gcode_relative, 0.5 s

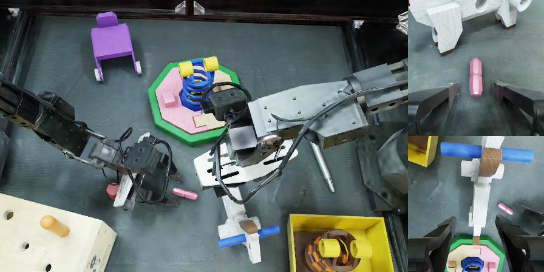R -77 -95 136, 2 1 -100, -33 94 0, 54. L -55 17 13, -23 -82 -53, -96 27 0, 42. Camera -261 -11 699, 44 -4 -90, 1 -100 5

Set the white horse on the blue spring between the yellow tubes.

T1 G91 G1 X-10.8 Y1.5 Z-3.5 A-1.6 B0.7 C-3.6 S54.3
T2 G91 G1 X0.0 Y0.0 Z0.0 A0.0 B0.0 C0.0 S41.2
